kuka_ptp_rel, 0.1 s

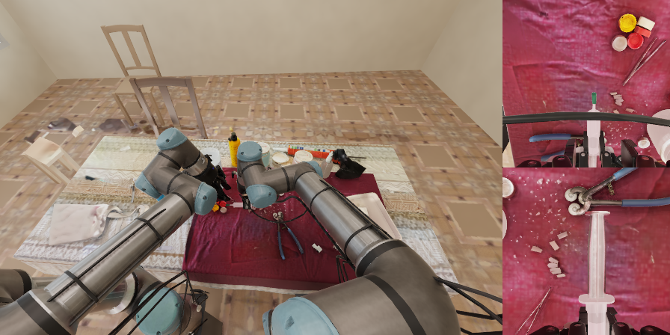R joints 106 -95 119 -115 -85 -74, 370 14 162, -1 8 -100, -100 0 1, 19. L joints 61 -107 122 -118 -112 59, 370 83 244, 0 -43 -90, 100 0 0, 46. Camera -78 -31 929, 64 3 -77, 1 -100 -3

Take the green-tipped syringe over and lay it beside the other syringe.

R: GRIP(0.0)
L: PTP_REL {A1 -0.38, A2 0.58, A3 1.20, A4 -1.94, A5 0.08, A6 -0.41}
L: GRIP(45.8)
